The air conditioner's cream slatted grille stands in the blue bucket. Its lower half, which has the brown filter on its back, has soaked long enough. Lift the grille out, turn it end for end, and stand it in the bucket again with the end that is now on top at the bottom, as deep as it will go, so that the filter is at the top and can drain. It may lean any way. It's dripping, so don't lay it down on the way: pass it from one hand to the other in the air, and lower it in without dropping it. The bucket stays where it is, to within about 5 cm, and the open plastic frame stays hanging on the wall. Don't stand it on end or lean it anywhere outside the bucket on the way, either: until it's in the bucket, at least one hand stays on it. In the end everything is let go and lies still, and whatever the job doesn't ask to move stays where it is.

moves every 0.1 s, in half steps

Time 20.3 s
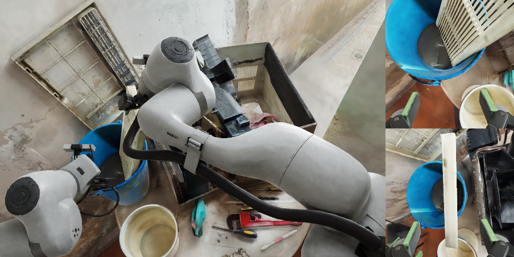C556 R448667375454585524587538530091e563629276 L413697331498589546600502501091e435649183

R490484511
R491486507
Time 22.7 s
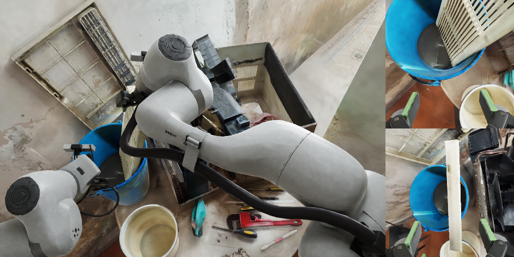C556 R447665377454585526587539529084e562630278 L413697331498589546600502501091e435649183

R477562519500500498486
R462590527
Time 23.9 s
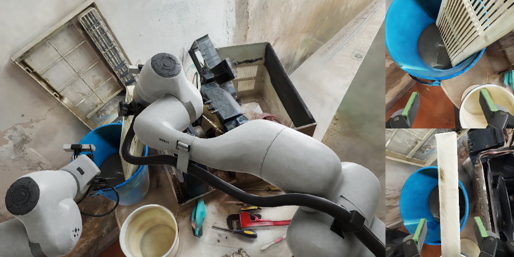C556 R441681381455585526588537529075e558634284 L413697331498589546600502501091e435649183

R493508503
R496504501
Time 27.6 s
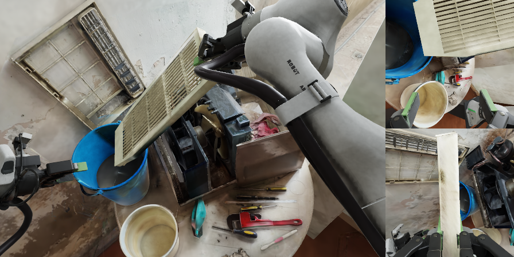C556 R500629381428562531566574507021e577623250 L411671330564563544571429499091e413645189

R665550407499518548490 L514420544494510432500
R656552400500518553490 L517424549494508432500
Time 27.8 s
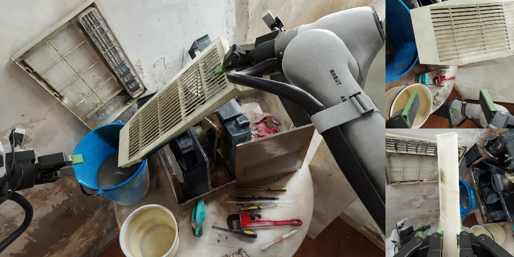C556 R511632377424556533560580503021e580623241 L412667332572554543561421498091e410643192

R651548397504520555490 L521428552494508432500
R641546392505520559490 L526434554494508432500
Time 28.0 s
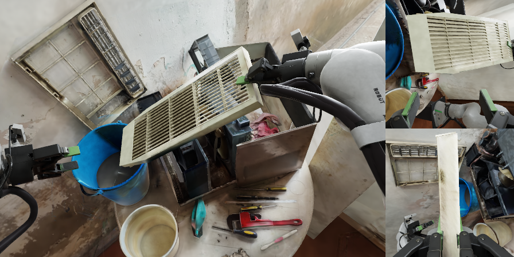C556 R527638369418545537547588499021e584626227 L415662336583538542542409498091e404642197

R634544386507520564490 L532438557494508432500
R607536392509518564490 L535448554493506438500
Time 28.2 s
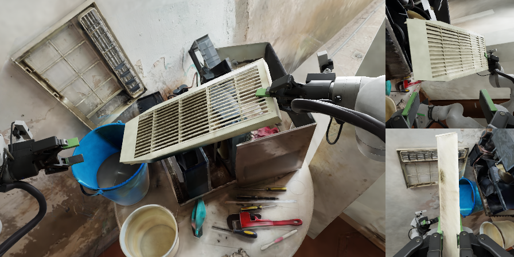C556 R538643362415533541534594496021e587631216 L417658340589523540526404498091e400641200

R583528403509514562490 L533456551494506443500
R545514426510510554490 L528466545495504455500
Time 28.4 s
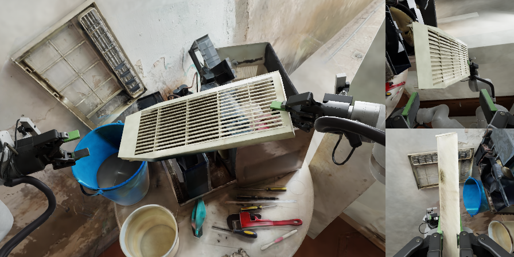C556 R545648356413520545521598496021e589635208 L420655343592511539513401499091e396641203

R520500446509506548490 L525476538496504461500
R503486466509502538490 L518484529496502471500
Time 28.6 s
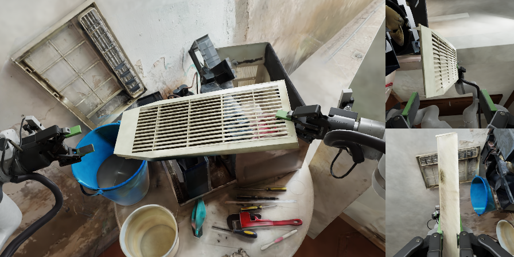C556 R547651352412511547511599496021e590639203 L422653346593503537503400500091e394641206

R497476479510502530490 L513490524499500480500
R496466489509500522490 L505494519500500488500
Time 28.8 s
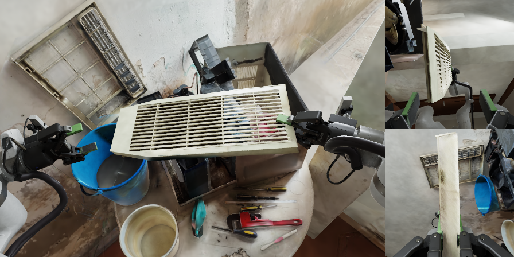C556 R547652351412507547506600496021e591640201 L423653346593499537499400501091e393641207

R495460493510500516490 L500494514501498492500
R496456497508500511490 L498496514
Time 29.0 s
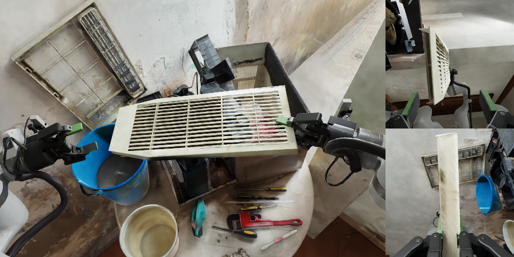C556 R547653350412506548505600496021e591640201 L423653347593498537498400501091e393641207

R496454499508500511490 L498496512
R498454500508500511490 L498496512
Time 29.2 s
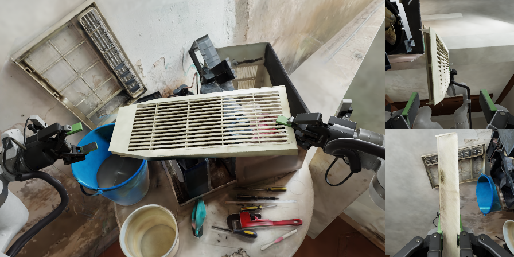C556 R547652350412505548504600497021e591640201 L423653347593498537497400501091e392641207

R498456500508500511490 L498498512
R498462500507498509490 L501498510
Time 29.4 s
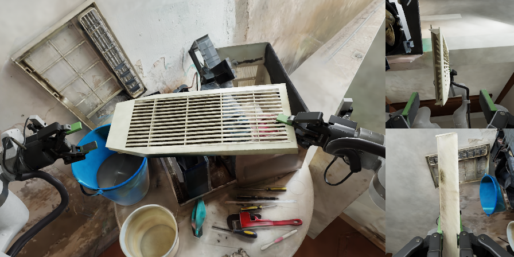C556 R546650350412502548501600499021e591641200 L423652347593497537496400501091e392641207

R500472500505498505490 L501500508
R500482502 L501500506
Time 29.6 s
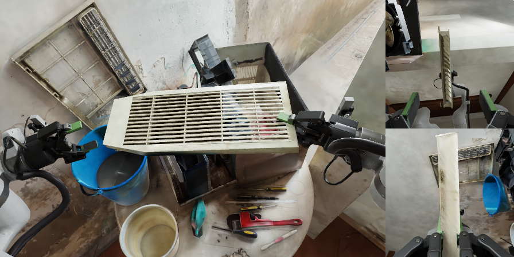C556 R546648350412500548500600500021e592641200 L423652348593496538496400500091e392641208

R499490504
R499496504
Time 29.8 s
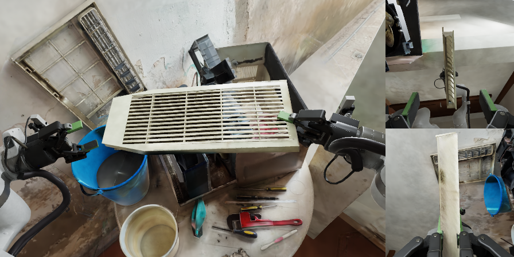C556 R547647350412499547500600501021e592641200 L423652348593496538496400500091e392641208

R499500504
R499502504
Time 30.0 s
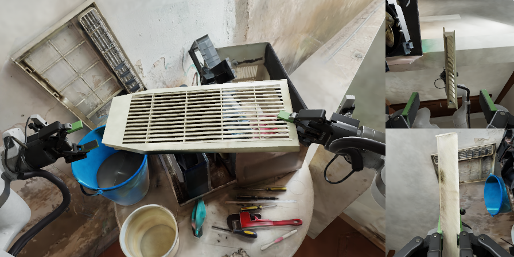C556 R547647350412499547500600501021e592641200 L423652348593496538496400500091e392641208

R499504504
R499504504
R499504504
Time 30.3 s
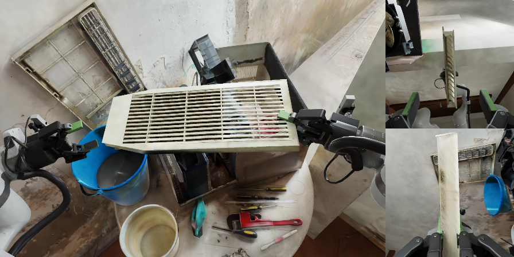C556 R547647350412499548500600501021e592641200 L423652348593496538496400500091e392641208

hold
hold
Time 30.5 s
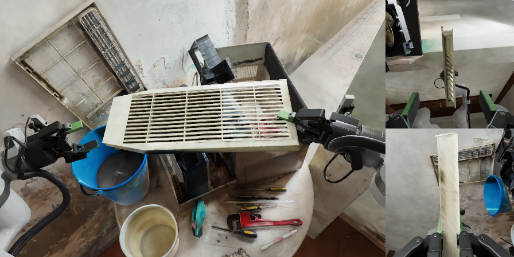C556 R546647350412500547500600500021e592640201 L423652348593496538496400500091e392641208

hold
hold
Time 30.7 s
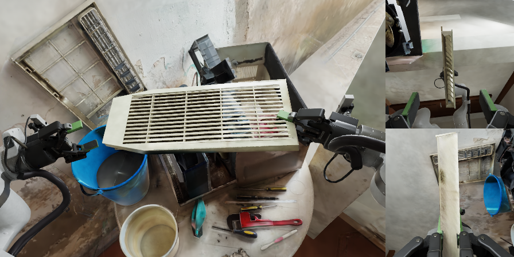C556 R546647351412500547500600500021e592640201 L423652348593496538496400500091e392641208

hold
hold
hold
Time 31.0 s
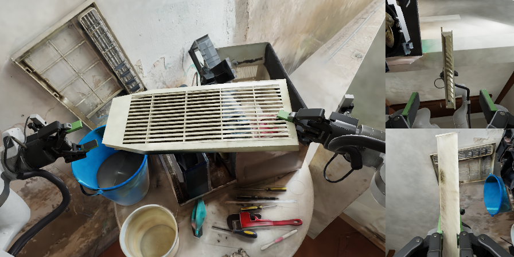C556 R546647350412500547500600501021e592640201 L423652348592496538496400500091e392641208

L516500504500500500484
L533498511500500500484
